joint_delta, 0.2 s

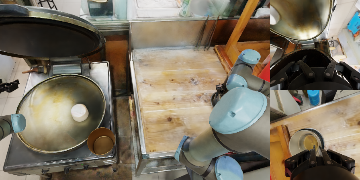R joints 42 -94 125 -125 -97 -25, 360 -651 141, -4 -11 -99, 37 92 -11, 15. L joints 87 -74 124 -197 -101 8, 644 458 227, 81 -23 -54, 27 96 0, 80. Camera 6 1 940, 52 -17 -83, -25 -97 5

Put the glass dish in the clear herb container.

R491492491516500491516 L500500500500500500499
